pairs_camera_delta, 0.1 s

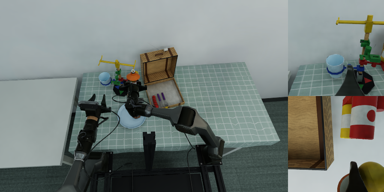R -61 -89 943, -6 -66 75, -100 3 -5, 33. L -225 5 834, 6 -79 61, 100 7 -1, 44. Camera 981, -2 -50 -87

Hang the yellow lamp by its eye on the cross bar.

R: position x=-1 y=-3 z=+1 rotation rx=+0.0 ry=-0.3 rz=-0.2 grip=-33 | L: position x=+0 y=+0 z=+3 rotation rx=-0.7 ry=+0.0 rz=+0.0 grip=+1
